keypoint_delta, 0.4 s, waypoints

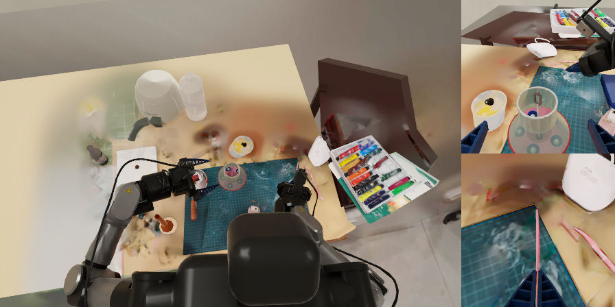R 241 1184 386, 20 65 74, 97 -1 -26, 2. L -76 1018 361, 88 30 36, 38 2 -93, 88. Camera 1217, -1 92 39, 100 1 0

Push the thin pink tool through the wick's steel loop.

R500487501504499499495499501 L500500500501501496498500504
